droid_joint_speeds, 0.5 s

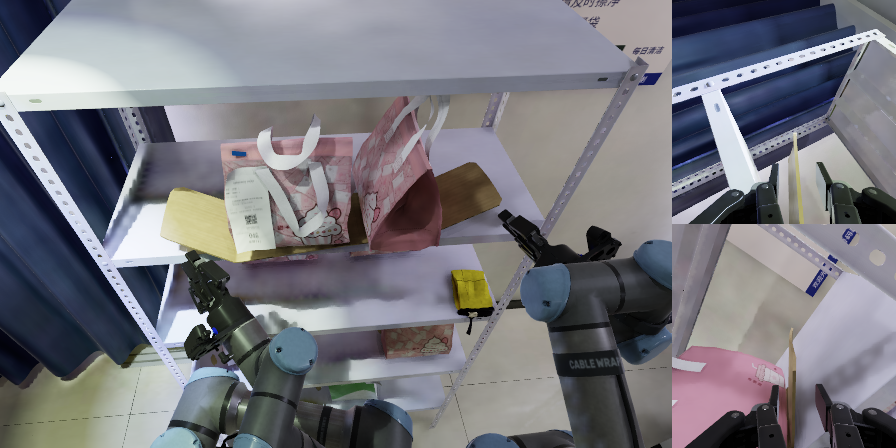R joints -83 -55 -99 -212 -106 237, 361 -347 449, 91 39 -10, 13 -51 -85, 37. L joints -11 -1 -118 -216 -56 95, 282 288 407, 70 63 34, -1 -46 89, 38. Camera -213 -3 1062, 67 0 -74, 1 -100 0

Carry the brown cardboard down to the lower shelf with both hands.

[0.36, 0.03, -0.06, 0.08, 0.45, 0.03, 0.57, 0.15, -0.06, 0.02, 0.09, 0.14, -0.08, 0.57]
